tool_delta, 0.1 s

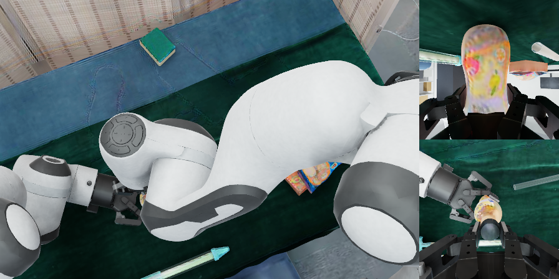R -125 1000 244, 0 100 1, 94 -1 35, 27. L -125 1165 241, 94 30 -17, 18 0 98, 53. Camera 1252, 0 94 33, 100 0 0

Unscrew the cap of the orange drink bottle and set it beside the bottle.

R499498495501500500473 L501502499499501501460
